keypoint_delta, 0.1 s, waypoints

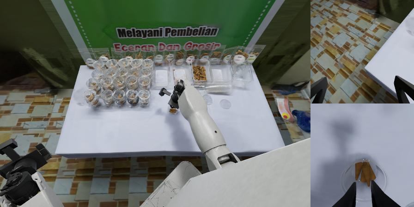R 103 832 455, -16 98 8, 45 0 90, 20. L -490 604 117, -59 61 54, 74 14 65, 89. Base. Head -43 60. Camera 912, -1 87 49, 100 1 0

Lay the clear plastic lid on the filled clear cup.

R518479486504501505501501496 L500500501496499496503500501 B500500500 E500500
